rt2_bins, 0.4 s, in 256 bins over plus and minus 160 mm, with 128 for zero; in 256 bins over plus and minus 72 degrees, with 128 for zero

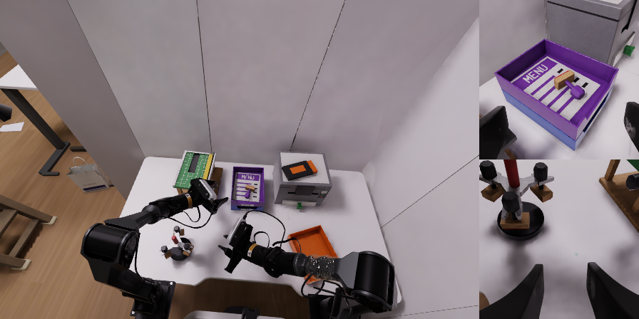R 169 71 148, 37 73 -58, 92 -38 11, 33. L 350 118 192, 59 -70 -40, -76 -65 0, 89. Camera -99 12 972, 62 4 -79, 8 -100 2

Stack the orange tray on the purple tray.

0 150 30 125 112 126 118 194 128 128 128 128 128 128 24
